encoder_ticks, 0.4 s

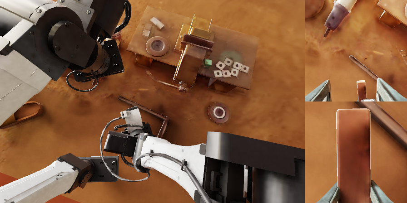R joints 76 108 43 -9 22 56, 139 69 61, 43 17 -89, 30 -95 -3, 30. L joints -29 80 77 -69 -16 -41, 281 128 306, 39 11 -92, 25 -97 -1, 49. Camera 82 11 650, 27 -2 -96, -4 -100 1
2916,3274,2534,1950,2297,2685,30,1718,2963,2920,1265,1860,1577,49

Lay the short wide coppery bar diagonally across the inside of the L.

2901,3345,2495,2039,2278,2657,0,1718,2963,2920,1265,1860,1577,50
